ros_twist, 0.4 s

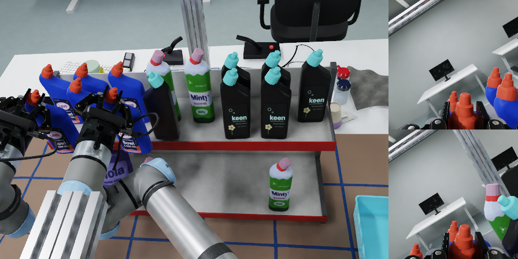R 646 147 599, 100 0 0, 0 -85 -52, 32. L 641 349 599, 100 0 0, 0 -86 -52, 31. Camera 13 -198 1196, 65 17 -74, 11 -99 -13

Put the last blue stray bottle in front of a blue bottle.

right_twist: {linear: {x: 0.137, y: 0.004, z: -0.033}, angular: {x: 0.00, y: 0.00, z: 0.00}}
right_gripper: {position: 0.000}
left_twist: {linear: {x: 0.140, y: 0.007, z: -0.032}, angular: {x: 0.00, y: 0.00, z: 0.00}}
left_gripper: {position: 0.000}
